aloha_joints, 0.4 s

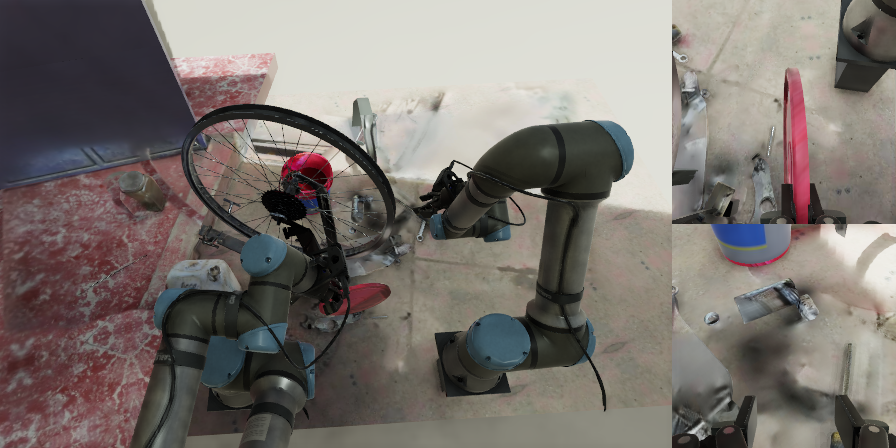R joints -88 -127 -130 12 125 -47, 527 -260 149, 34 59 -73, 84 -54 -5, 56. L joints -98 -33 -144 -84 65 69, 133 30 385, 8 -47 -88, -99 -17 0, 10. Camera -198 44 1245, 52 -1 -85, -6 -100 -2
[-1.718, -0.570, -2.510, -1.464, 1.135, 1.208, 0.11, -1.534, -2.224, -2.264, 0.205, 2.180, -0.815, 0.64]

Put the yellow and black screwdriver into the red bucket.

[-1.718, -0.570, -2.510, -1.464, 1.135, 1.208, 0.00, -1.553, -2.267, -2.230, 0.090, 1.912, -0.788, 0.64]
